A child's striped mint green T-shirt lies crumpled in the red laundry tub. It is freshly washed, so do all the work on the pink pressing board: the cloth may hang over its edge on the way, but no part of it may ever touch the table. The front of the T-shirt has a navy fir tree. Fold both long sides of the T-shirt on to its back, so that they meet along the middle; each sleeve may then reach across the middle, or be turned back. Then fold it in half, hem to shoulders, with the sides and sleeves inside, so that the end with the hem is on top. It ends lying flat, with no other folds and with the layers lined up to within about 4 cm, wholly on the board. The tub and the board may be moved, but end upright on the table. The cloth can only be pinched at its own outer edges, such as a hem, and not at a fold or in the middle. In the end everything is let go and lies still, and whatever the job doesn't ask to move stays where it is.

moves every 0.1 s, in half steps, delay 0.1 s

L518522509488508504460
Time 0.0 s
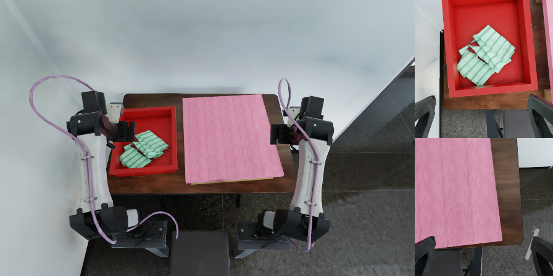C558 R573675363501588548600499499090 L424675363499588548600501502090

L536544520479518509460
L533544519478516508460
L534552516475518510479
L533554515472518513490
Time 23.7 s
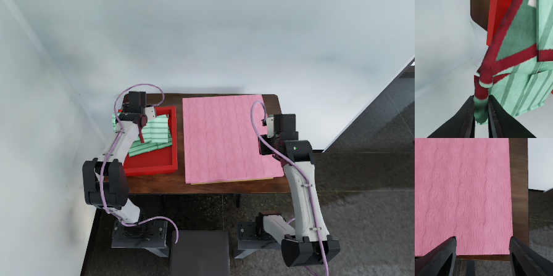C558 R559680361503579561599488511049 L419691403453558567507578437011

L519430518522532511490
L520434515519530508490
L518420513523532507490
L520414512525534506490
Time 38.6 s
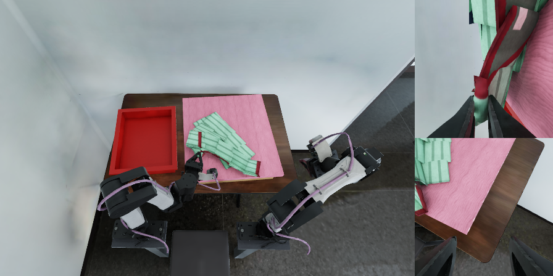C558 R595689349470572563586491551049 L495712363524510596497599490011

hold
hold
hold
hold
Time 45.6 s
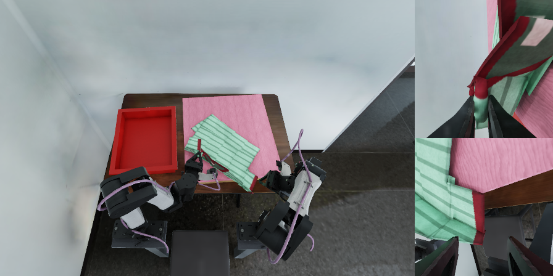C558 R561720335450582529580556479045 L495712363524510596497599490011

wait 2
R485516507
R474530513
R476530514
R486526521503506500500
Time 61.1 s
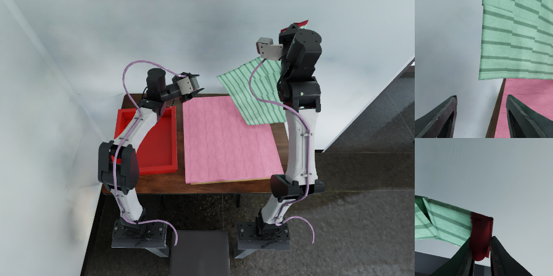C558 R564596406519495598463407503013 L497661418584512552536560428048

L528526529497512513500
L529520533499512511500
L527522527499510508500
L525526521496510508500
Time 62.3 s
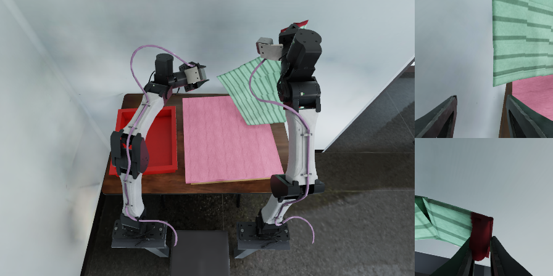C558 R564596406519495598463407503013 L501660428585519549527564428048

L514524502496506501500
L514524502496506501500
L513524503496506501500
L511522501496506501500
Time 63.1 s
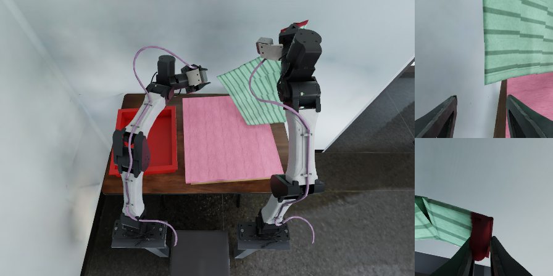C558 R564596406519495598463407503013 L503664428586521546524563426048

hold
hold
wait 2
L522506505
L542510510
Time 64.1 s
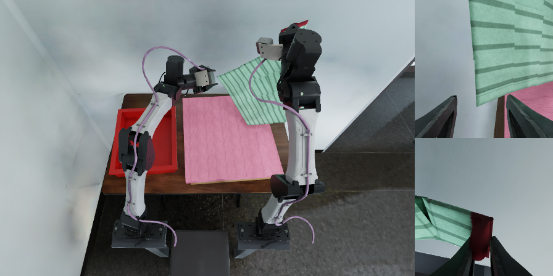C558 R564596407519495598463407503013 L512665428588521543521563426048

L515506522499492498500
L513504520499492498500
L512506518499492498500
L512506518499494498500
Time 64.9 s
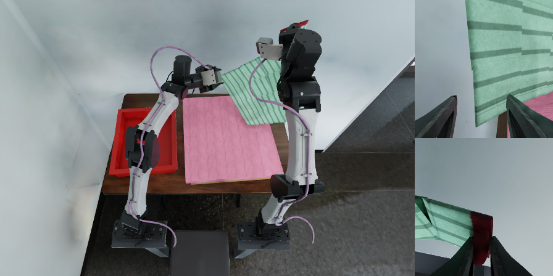C558 R564596407519495598463407503013 L517666431588520544522564427048

L497504513497494500500
L496504511497494500500
L496508511497494500500
L496510511496494501500
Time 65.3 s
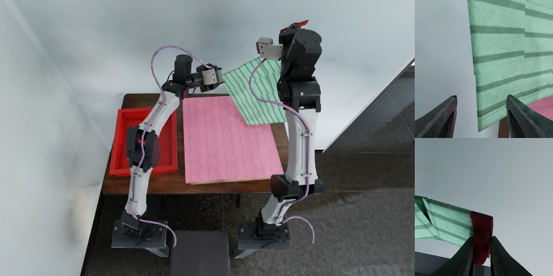C558 R564596407519495598463407503013 L518666431588519544523565427048

L496510508497494500500
L498508507
L498504504
hold
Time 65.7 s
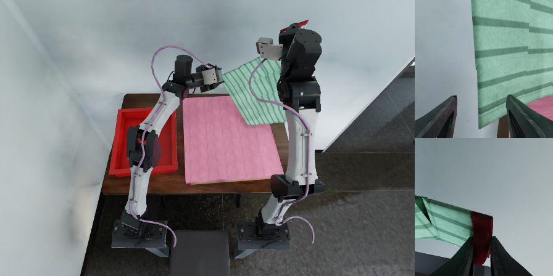C558 R564596407519495598463407503013 L517666433586520546524563427048

hold
L500504500
hold
hold
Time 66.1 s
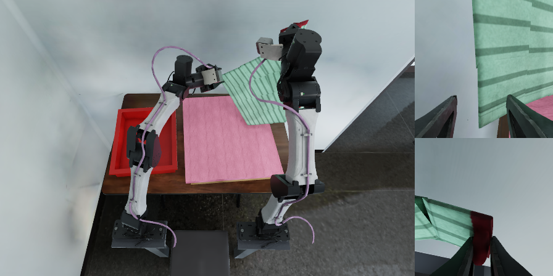C558 R564596407519495598463407503013 L517667433586520546525563427048

hold
hold
L500498497500500500460
L500498497500500500460
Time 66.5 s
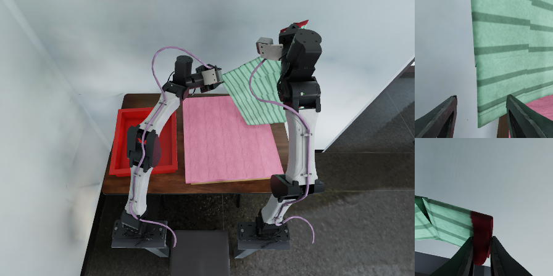C558 R564596407519495598463407503013 L517667433586520546525563427028

L499498498500500500472
L500494497500500500487
L500494497500500500488
L499494498500500500488
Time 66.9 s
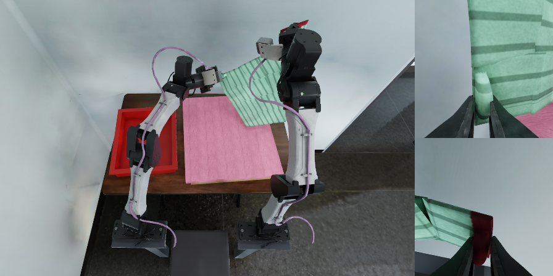C558 R564596407519495598463407503013 L517668433586520546525563426013

L500494497
L500494497
L499494498
L499494498
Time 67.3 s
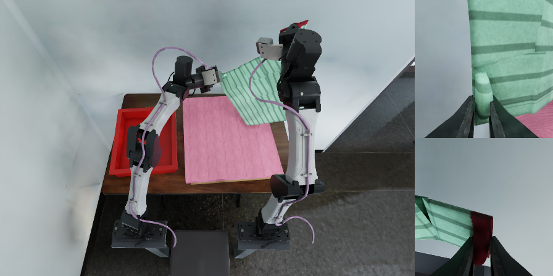C558 R564596407519495598463407503013 L517668433586520546525563426013

L499494498
L499492498
L499492498
L500490500
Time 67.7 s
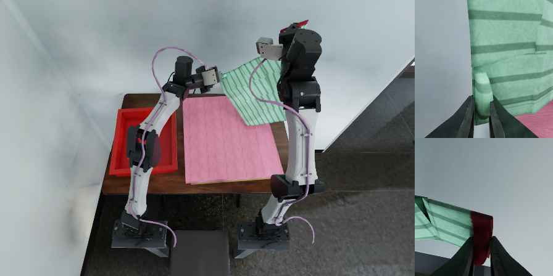C558 R564596407519495598463407503013 L517668433586521546524563426013

L500490500
L500492500
hold
hold
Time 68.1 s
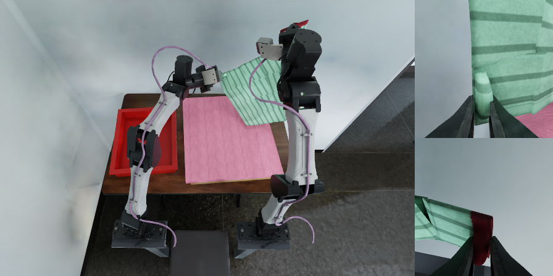C558 R564596407519495598463407503013 L517667433586520546524563426013

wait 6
R502502486500500503490 L494482477505494506490
R503504472497502505490 L485466453511490514490
R503506459496502508490 L479446432518484519490
R504500461498502507490 L481440444520488515490
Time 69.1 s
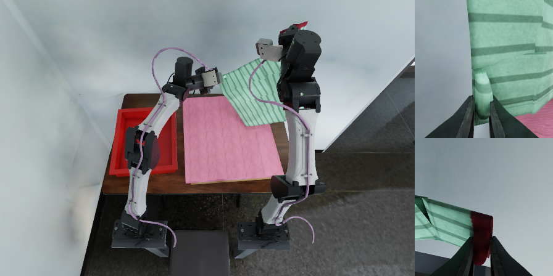C558 R564597405519497598465406504013 L516666428583524549524565428013

R505502455498502507490 L479440445521486517490
R503508456496504508490 L474458449516484520490
R503518456493504511490 L474476442513480526490
R502516468493504508490 L479484455509484521490
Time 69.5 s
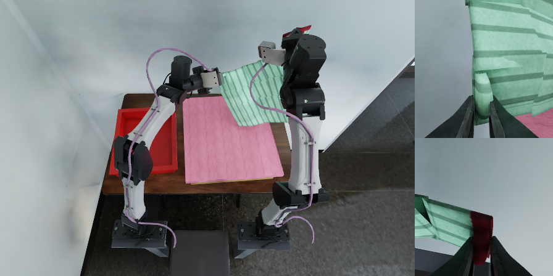C558 R564597399520497598468405503013 L514655418578524557524574437013

R504514463493504508490 L477474452512484521490
R503516462493504508490 L471472451513482523490
R503522456492502509490 L470472440513480526490
R502518465493502508490 L475478453511484520490
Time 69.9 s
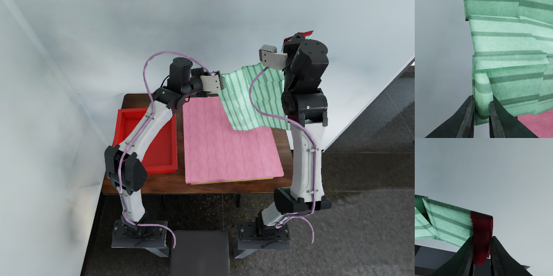C558 R564597394521499598472404505013 L511648410572526565521580444013

R504514463493504508490 L473472450512484521490
R504516463492504509490 L468476451512480524490
R503524459490504510490 L468478441511478527490
R504522466492504509490 L474484454509484521490
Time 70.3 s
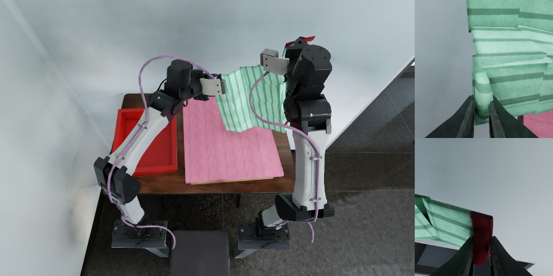C558 R565598389522500598476403506013 L509640400565527571518586452013

R504520463492504509490 L469480455512482521490
R506520462492504509490 L466480455512478524490
R506526459489504509490 L468476444513476528490
R504524466491504508490 L472480456510482522490
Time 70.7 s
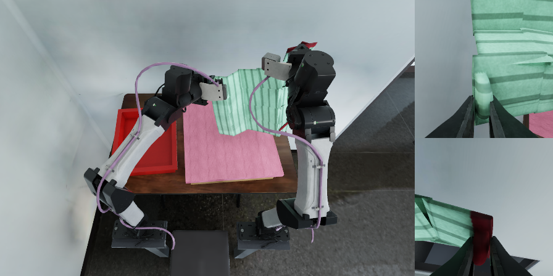C558 R565598383522502597480402507013 L507635391557527577513590459013

R504522466491504508490 L465468456512480521490
R504524466491504508490 L461458454515478522490
R504528461489504509490 L460448440517476525490
R505526468491504508490 L466456451515482519490
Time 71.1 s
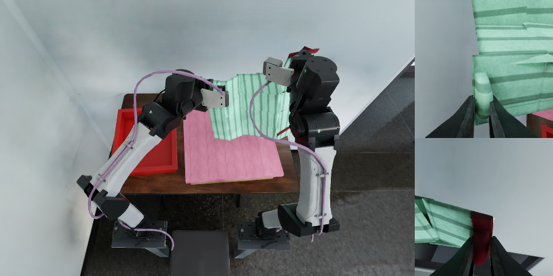C558 R565599378523504597484402508013 L505630383549528582507593465013

R505524465491504508490 L458454454516478520490
R505526465489504509490 L457456453516476523490
R504530463489504509490 L459452443517474525490
R505526471489504506490 L463464458513480520490
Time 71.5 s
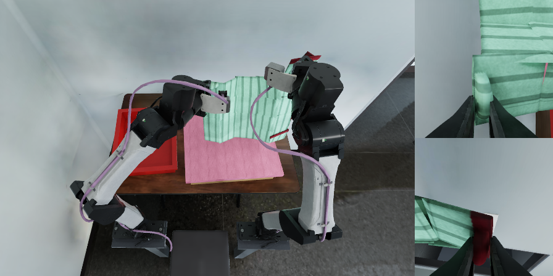C558 R566600373523506597488401509013 L503622373542525588501596473013

R505522465491504508490 L453460458516476520490
R505524465491504508490 L452456454516474523490
R504524461489504509490 L458452444517474525490
R507520464492504506490 L462460459513478520490
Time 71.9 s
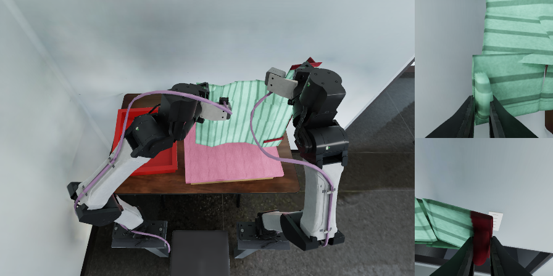C558 R566601369524509597492401511013 L500614363534520592495598481013

R506518467492504506490 L463476473511476520490
R507518471492504506490 L469486481509478521490
R504520476491504505490 L480488478508480519490
R505518478493504503490 L485490484507482518490
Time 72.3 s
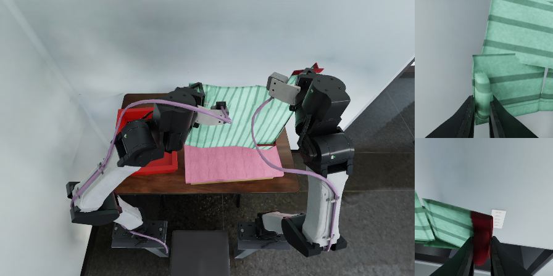C558 R566601364524511597495401512013 L495608357527515595491599486013

R505516481493504503490 L487494490507484518490
R508514481494504502490 L489498493504486517490
R506514482494504502490 L492498493504488515490
R505516483494504502490 L492496493503488513490
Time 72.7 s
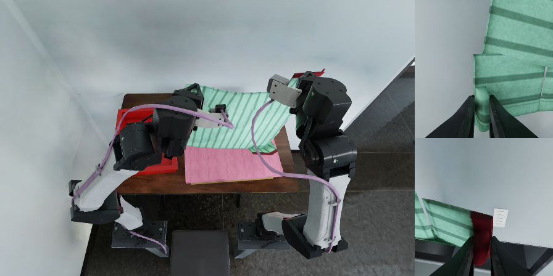C558 R566602362524512596497401513013 L494606354522514597487599489013

R503516485494504502490 L494500492503490513490
R504516486493504501490 L495498494503490513490
R507516489493504501490 L497504497502490512490
R507514492493504501490 L500506503503492510490
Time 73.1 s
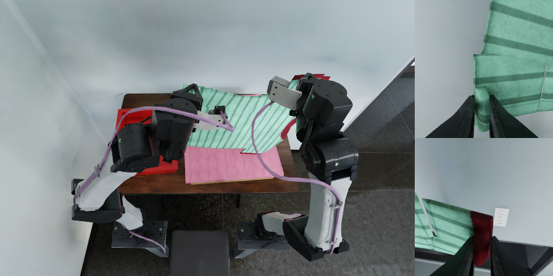C558 R566602361524512596498401513013 L493604352519513597486598490013

R505512493494502499490 L502508506500494510490
R506512495494502499490 L505510506501494507490
R503514497494502499490 L501504504501496504490
R502512499 L504506505499496506490
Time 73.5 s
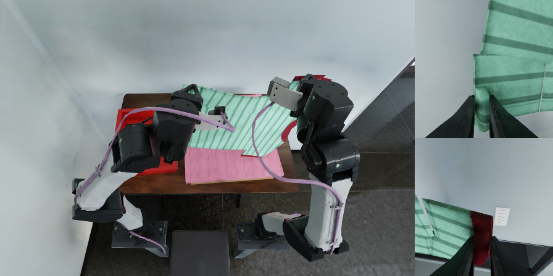C558 R566603360524513596498401514013 L492604352518513598484598490013

R502510499 L505506503499496506490
R504508499 L507506505
R502506499 L504504502
hold
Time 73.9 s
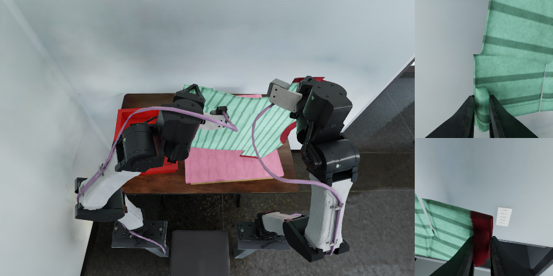C558 R566604360524515596498401516013 L494605353516513598481598490013

L496498498
L496498498
L499498498
hold
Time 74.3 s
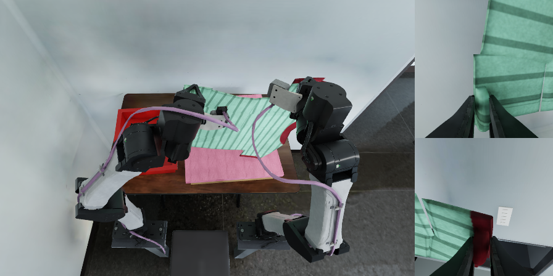C558 R566604360525515596498401516013 L493605353515513598481598490013

hold
hold
hold
hold
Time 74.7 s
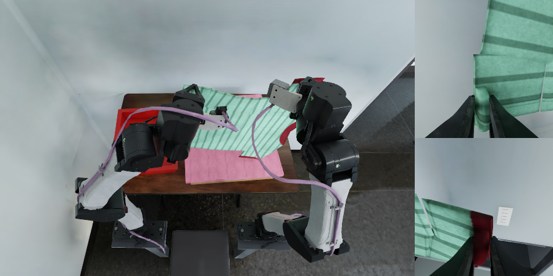C558 R566604360525515596498401516013 L493605353515513598482598490013

hold
hold
hold
hold
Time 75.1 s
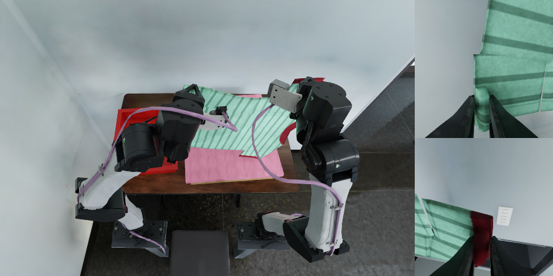C558 R566604360525515596498401516013 L493605353515513598482598490013

hold
hold
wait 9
R500514513500494500490 L500516510493500501490
R497532525500490500490 L498534520484500500490
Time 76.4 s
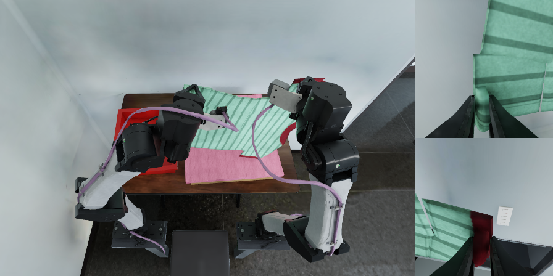C558 R567605360525515596498401516013 L493605353515514598482598489013

R493550542500482500490 L498554532474500500490
R480550552503474500490 L497570541467498501490
R475544561507470499490 L499578544464498500490
R471540567510470500490 L499584544464500500490
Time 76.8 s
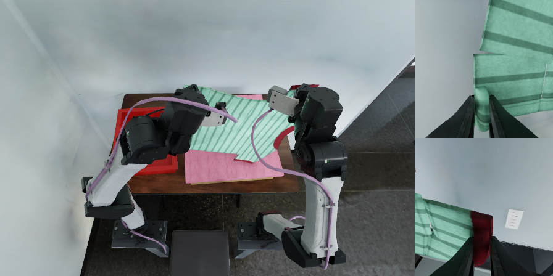C558 R569618367522520596499402521013 L492612359512525596483596477013

R473524555512472498490 L499572534469500499490
R473518555512476498490 L499568537473502496490
R474516557513478497490 L503568542475500494490
R477518557510482497490 L501562546478500495490
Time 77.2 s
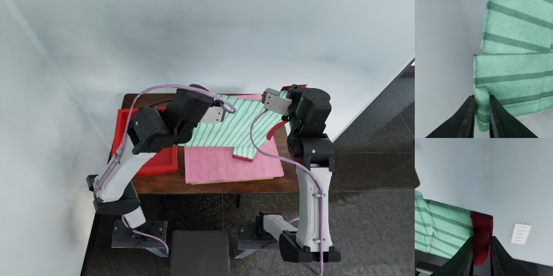C558 R566626376512519597499402520013 L491624366509539592482591463013

R473522563509484495490 L492550547488500489490
R470516568509488492490 L490550554497502487490
R467518568508490491490 L487546554502502486490
R464518570508490488490 L485524555512504480490
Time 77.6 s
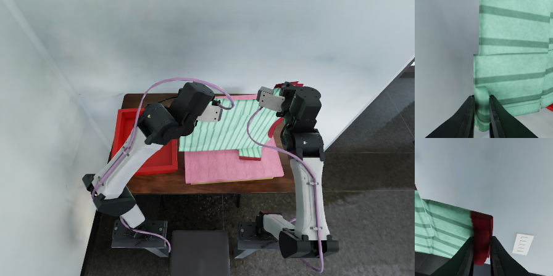C558 R563632386507518598497402518013 L489638374505548588483587453013

R464518570508494488490 L485512558518506478490
R467516568507496487490 L482514558519506479490
R465518569507498487490 L483514562521506481490
R468520569507498487490 L486516563521506481490
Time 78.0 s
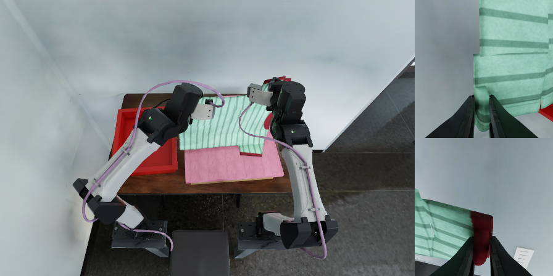C558 R557637397505517598492402517013 L484646383506545589490589456013

R469520566507498487490 L486514563522506482490
R470522568506498485490 L485514561522506482490
R469520566506498485490 L484512559522506482490
R469518563506498485490 L483508555523506484490
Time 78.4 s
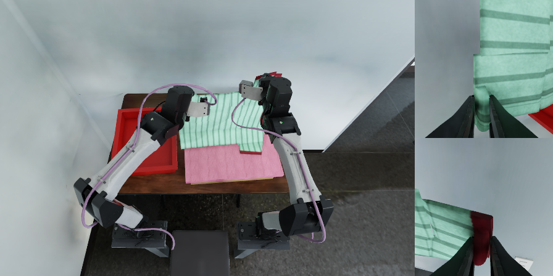C558 R552642407505515599486402516013 L480656394507542591495591459013

R478510546506498488490 L490492539520506487490
R480502539507498489490 L492486532518506488490
R482494532507498492490 L495486529518506488490
R481496533507498492490 L491500530514506492490
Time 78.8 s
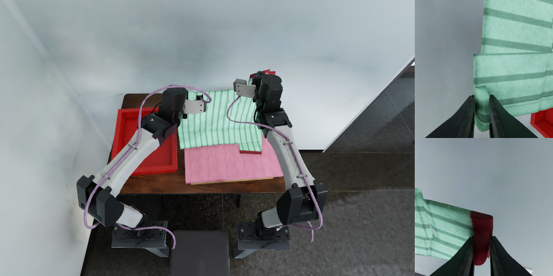C558 R550646414505515599483403515013 L478658399509536593500593464013

R481498531505498493490 L490506526512504496490
R483492527505498493490 L493502523510504497490
R486486521508498494490 L495506522510504497490
R485482520508498494490 L496508521507504497490
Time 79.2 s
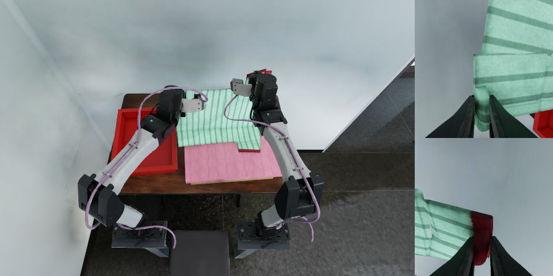C558 R548649417505515599481403516013 L477659402509532594503595468013

R487486518506498495490 L495512522506504498490
R485488520505498493490 L496512521506504498490
R487490518503498495490 L495510519504504499490
R488488514503498495490 L496508514
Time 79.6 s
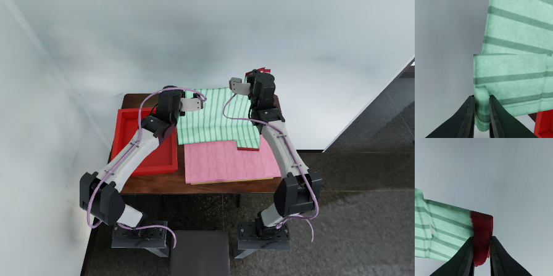C558 R547650419505514599480403515013 L476661405509531595504595469013

R490484510505498496490 L498504510
R491482508505498496490 L498502507
R491484508505498496490 L498502507
R491484508505498496490 L497504505
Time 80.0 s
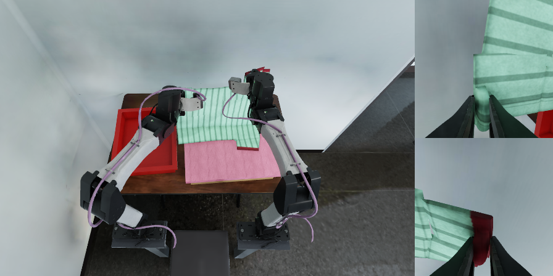C558 R547650420505514599480403515013 L476661405510530595504595469013

R491486508505498496490 L498504504
R494488505
R497494503
hold
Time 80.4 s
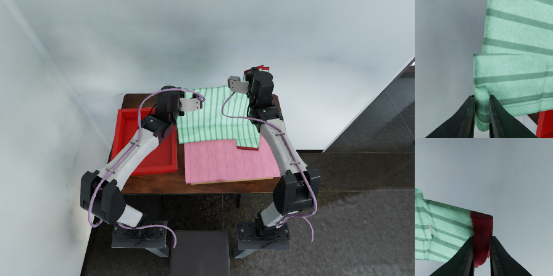C558 R546648421505512599478403513013 L476662406511530595503595470013

hold
hold
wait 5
R498518520497500500490 L498520522494500499490
R496538539494502499490 L494538546489502499490
